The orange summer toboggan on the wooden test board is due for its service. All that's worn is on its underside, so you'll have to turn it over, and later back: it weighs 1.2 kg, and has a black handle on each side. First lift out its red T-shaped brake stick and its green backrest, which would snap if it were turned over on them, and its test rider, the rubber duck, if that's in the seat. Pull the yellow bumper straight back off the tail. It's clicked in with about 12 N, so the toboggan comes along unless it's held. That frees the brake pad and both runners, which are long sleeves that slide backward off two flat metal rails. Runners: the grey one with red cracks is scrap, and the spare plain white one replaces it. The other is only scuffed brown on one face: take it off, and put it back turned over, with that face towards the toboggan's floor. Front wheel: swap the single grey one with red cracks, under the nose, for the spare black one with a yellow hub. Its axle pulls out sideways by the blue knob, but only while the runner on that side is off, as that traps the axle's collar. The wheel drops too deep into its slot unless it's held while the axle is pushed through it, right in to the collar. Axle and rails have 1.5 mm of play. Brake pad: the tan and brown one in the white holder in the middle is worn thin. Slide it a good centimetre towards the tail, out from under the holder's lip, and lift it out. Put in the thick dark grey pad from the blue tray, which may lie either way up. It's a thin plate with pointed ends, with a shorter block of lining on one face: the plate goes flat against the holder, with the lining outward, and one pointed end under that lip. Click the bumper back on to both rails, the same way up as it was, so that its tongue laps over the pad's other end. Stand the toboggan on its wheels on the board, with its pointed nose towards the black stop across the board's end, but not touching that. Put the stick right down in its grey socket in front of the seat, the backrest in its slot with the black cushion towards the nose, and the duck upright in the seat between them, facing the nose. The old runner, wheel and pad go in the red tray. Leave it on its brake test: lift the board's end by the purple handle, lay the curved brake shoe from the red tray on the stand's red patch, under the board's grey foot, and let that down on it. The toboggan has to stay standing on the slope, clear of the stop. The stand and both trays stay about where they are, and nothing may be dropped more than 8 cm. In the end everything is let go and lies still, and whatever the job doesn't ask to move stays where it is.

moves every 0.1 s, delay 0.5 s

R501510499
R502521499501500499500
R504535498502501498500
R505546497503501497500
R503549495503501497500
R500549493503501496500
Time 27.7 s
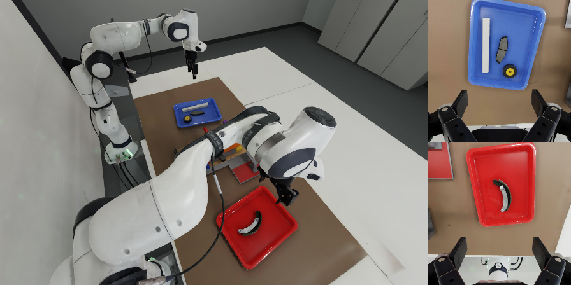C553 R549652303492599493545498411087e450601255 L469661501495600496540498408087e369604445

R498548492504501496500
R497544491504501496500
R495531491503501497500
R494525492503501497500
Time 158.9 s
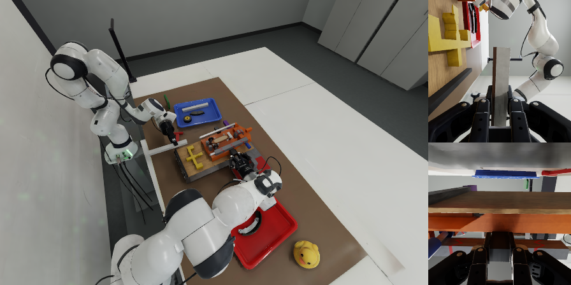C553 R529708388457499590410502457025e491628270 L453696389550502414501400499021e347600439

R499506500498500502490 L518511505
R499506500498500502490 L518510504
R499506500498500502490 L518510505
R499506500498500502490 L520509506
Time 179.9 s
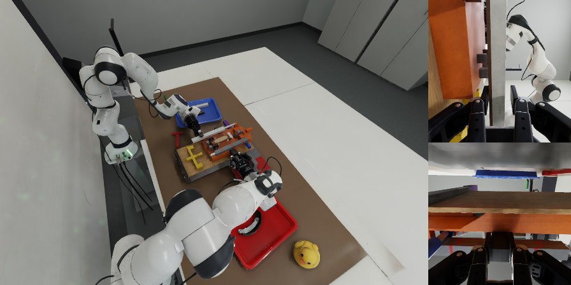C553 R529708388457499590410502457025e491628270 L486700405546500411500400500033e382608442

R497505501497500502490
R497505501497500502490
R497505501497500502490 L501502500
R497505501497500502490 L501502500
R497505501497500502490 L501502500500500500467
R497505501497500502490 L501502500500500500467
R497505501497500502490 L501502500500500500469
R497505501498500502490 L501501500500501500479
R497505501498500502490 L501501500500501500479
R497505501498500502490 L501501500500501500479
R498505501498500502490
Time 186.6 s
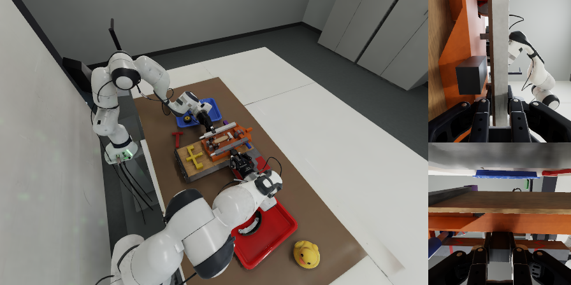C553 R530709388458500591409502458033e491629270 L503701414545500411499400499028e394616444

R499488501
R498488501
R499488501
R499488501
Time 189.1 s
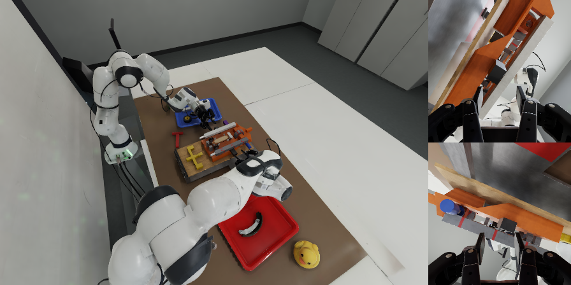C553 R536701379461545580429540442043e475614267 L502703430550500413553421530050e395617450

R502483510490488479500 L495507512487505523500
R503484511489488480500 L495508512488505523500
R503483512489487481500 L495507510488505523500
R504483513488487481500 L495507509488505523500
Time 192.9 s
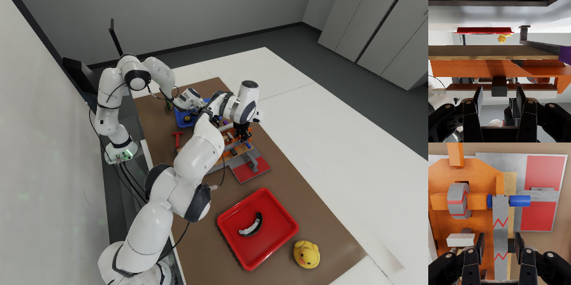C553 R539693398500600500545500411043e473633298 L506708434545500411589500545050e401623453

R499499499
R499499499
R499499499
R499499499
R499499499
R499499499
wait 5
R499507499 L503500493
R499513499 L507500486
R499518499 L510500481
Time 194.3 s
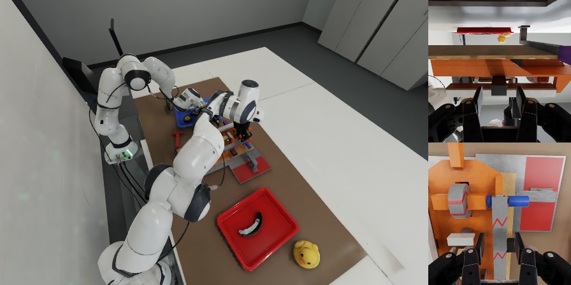C553 R539692398500600500545500411043e473633298 L505708434545500411589500545050e401623453

R499520500 L512500478
R499518500 L514501480
R499513500 L514500485
R500510500 L515500489501497500500
R500509500 L516499491501496500500
R500509500 L516498491500496500500
R500510500 L517498490500496500500
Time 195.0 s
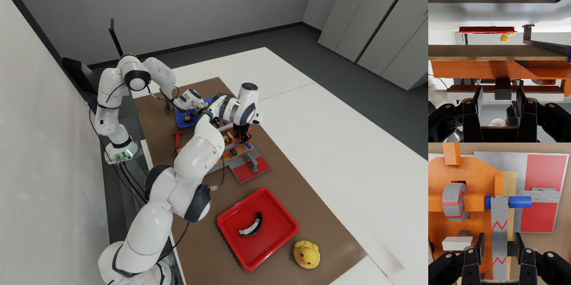C553 R539697398499600500546500411043e473633298 L506707430543499410590500543050e401623452

R499509500 L516498490500496500500
R500506500 L515498493500496500500
R500503500 L513498496500496500500
L512498498500496500500
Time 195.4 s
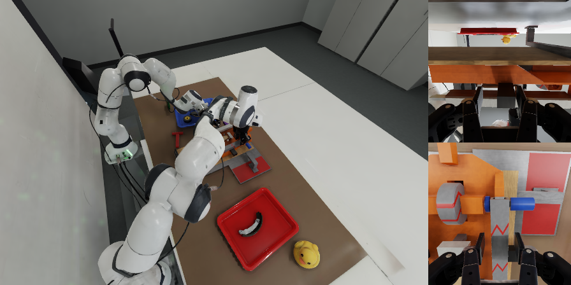C553 R539700398499600500546500411043e473633297 L507708426542500409591500542050e402623451

L512498498500496500500
L512498498500496500500
L512498498500496500500
L509498498
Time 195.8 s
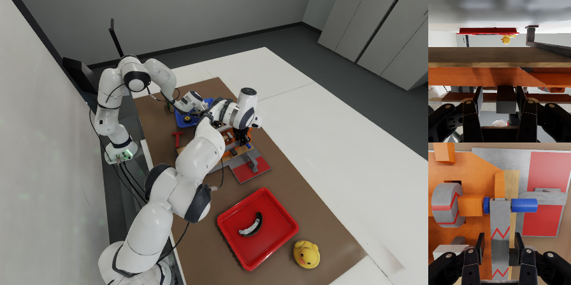C553 R539702398499600500546500411043e474633297 L508708424543500409591500543050e402623450

L505498499
R499500500500501500460 L502499501500499500460
R499500500500501500460 L500499502500500500460
R499500500500501500460 L500499502500500500460
R499500501500501500474 L500499502500500500468
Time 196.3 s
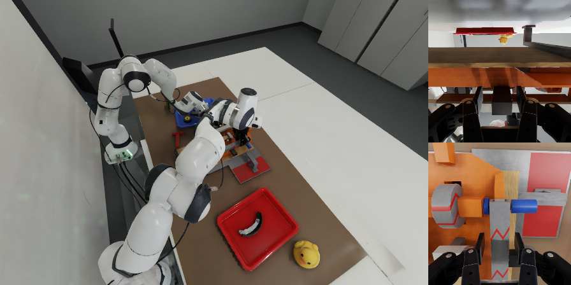C553 R539702398500600500546500411043e473632297 L510708424545500411589499545050e402623450

R500500501500501500476 L500499502500500500475
R500500501500501501476 L500499502500500500475
R500500501500501501476 L500499502500500500475
L500499502
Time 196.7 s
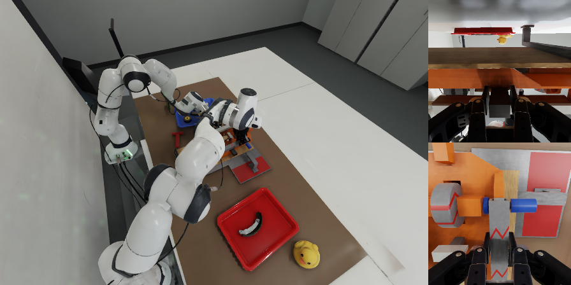C553 R539702397500600500546500411025e473632297 L511708424545500411589499545025e402623450

L500499502
L500499502
L500499502
L500499502
L500499502
L500499502
L500499502
L500499502
L500499502
L500499502
L500499502
L500499502
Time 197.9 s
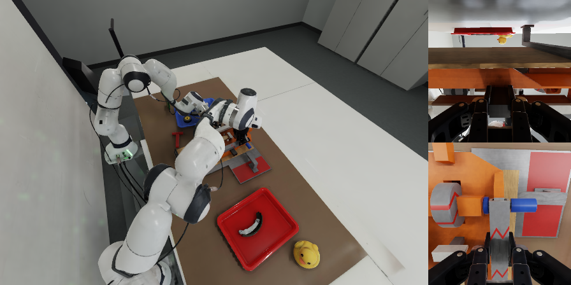C553 R539702397500600500546500411025e473632297 L511708424545500411589499545025e402623450

L500499502
L499499502
hold
hold
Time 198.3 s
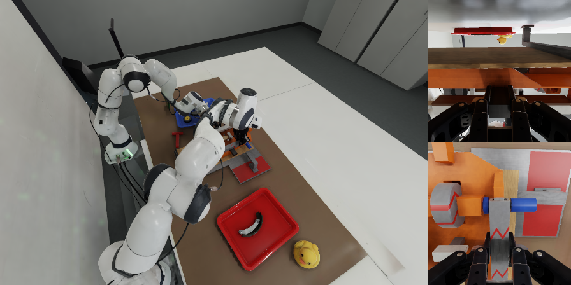C553 R539702397500600500545500411025e473632297 L511708424545500411589499545025e402623450

hold
R495500498
R491500495
R486500492
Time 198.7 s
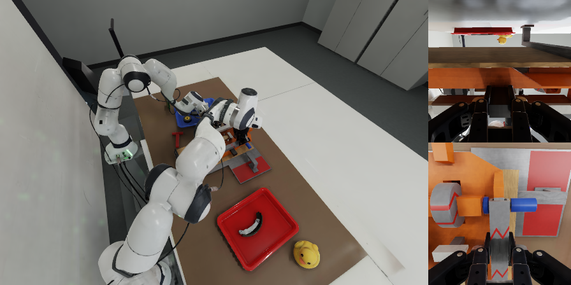C553 R539702398499600500545501411025e474632297 L511708424545501411589500545025e402623450

R481500489
R476500486
R472500483
R470500481
R469500480 L499499498
R470500480 L499499498
R470499480 L499499497
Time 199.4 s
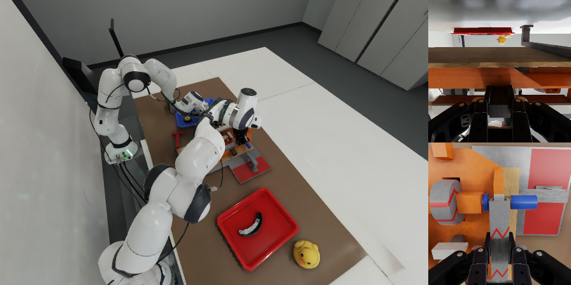C553 R537702397498600500545501411025e473631296 L511708424545501411589500545025e402623450

R471499480 L499499497
R471499480 L499499497
R471500480 L499499497
R472500480 L499499497
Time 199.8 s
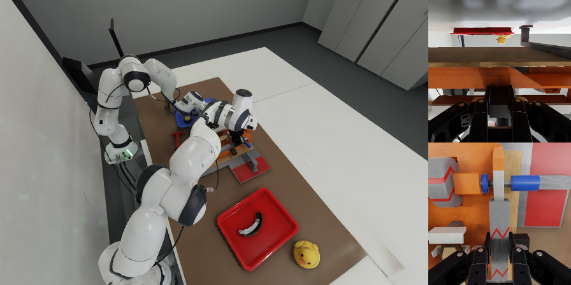C553 R531702395498600499545500411025e470626293 L511708425546501411589500546025e402623450

R472500480 L499499497
R472499480 L499499497
R472499479 L499499497
R472499479 L499499497
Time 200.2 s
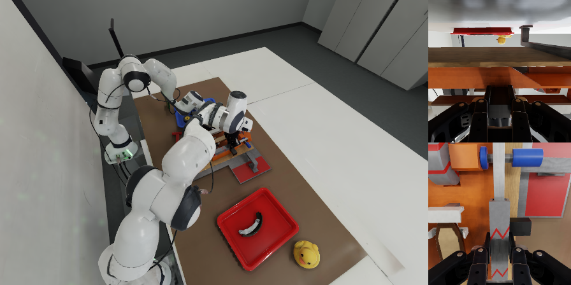C553 R525702391497600499545500411025e466621289 L511708425546501411589500546025e402623450

R472499479 L499499497
R472499480 L499499497
R473500480 L499499497
R473500480 L499500497
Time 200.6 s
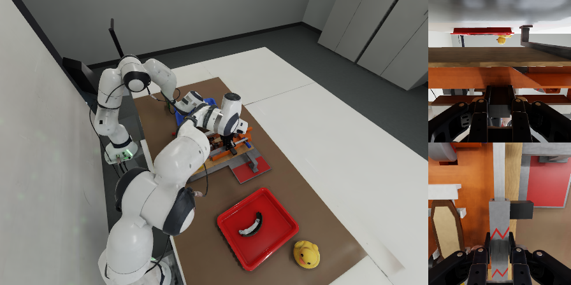C553 R518702388497600499545500411025e463616286 L511708425546501411589500546025e402623450

R473500480 L499499497
R473499480 L499499497
R473499480 L499500497
R473499479502500498490 L499500497
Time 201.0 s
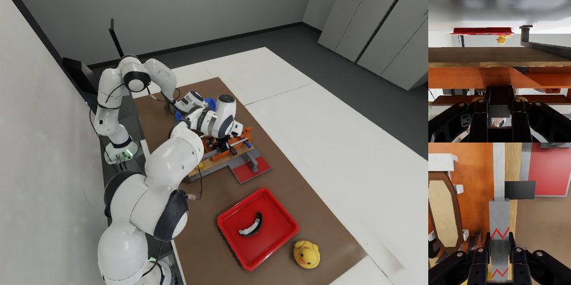C553 R511702385497600498545500411025e458612281 L511708425546501411589500546025e402623450

R473499479502500498490 L499500497
R473499479502500497490 L499500497
R473499480502500497490 L499500497
R473499480502500497490 L499500498
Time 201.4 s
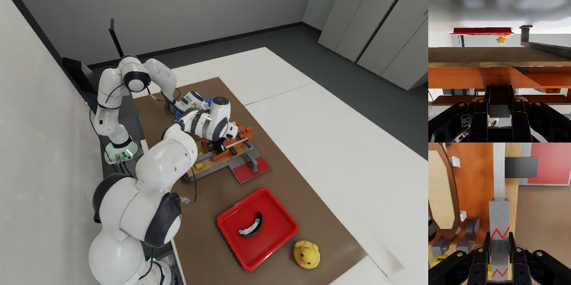C553 R505702381497600498545500411025e455609278 L511708425546501411589500546025e402623450

R473499480503500498490 L499500498
R474499480503500498490
R474499480503500498490
R474500480503500497490
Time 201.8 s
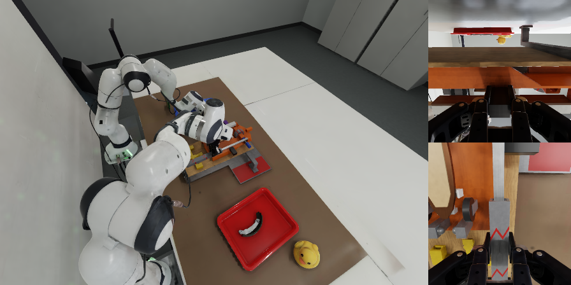C553 R500702379497600498545500411025e451607275 L511708425546501411589500546025e402623450

R474500480503500497490
R474500480503500497490
R480499483503500498490
R482499484503500498490
